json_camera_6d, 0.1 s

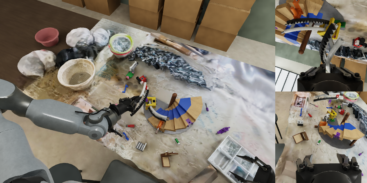R 385 288 646, -47 -8 88, 55 -81 22, 69. L 11 29 855, 64 -37 67, -76 -35 54, 12. Camera 949, 0 -53 -85
{"right": {"position": [0.385, 0.288, 0.646], "rotation": [-0.694, -0.584, -0.422, 0.548, -0.808, 0.217], "gripper": 0.069}, "left": {"position": [0.011, 0.029, 0.855], "rotation": [-0.037, 0.861, 0.507, -0.764, -0.351, 0.541], "gripper": 0.012}}

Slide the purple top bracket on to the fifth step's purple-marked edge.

{"right": {"position": [0.385, 0.288, 0.646], "rotation": [-0.693, -0.583, -0.424, 0.548, -0.808, 0.217], "gripper": 0.069}, "left": {"position": [0.064, 0.051, 0.829], "rotation": [-0.162, 0.809, 0.565, -0.717, -0.490, 0.496], "gripper": 0.000}}
